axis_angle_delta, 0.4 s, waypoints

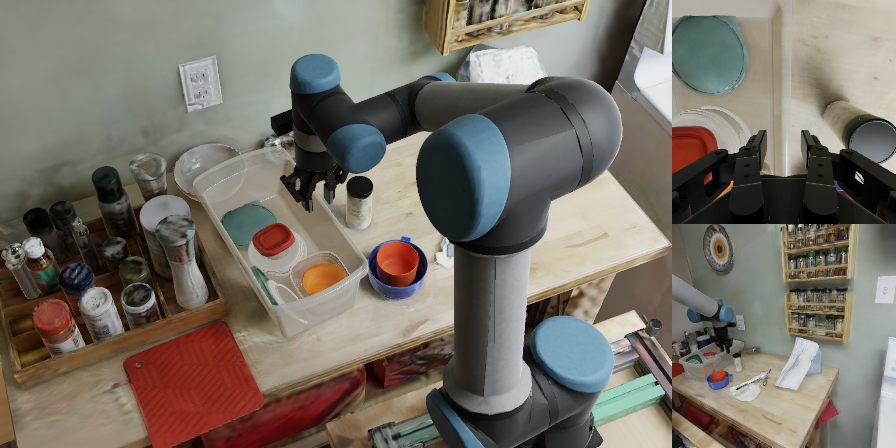R 481 198 115, 0 0 -100, 15 -99 0, 33. Camera -400 508 1201, 58 -23 -78, -36 -93 0

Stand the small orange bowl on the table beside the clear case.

position: 0.0 0.0 4.5; rotation: -0.87 0.32 -0.38 0.1; gripper: 3.3
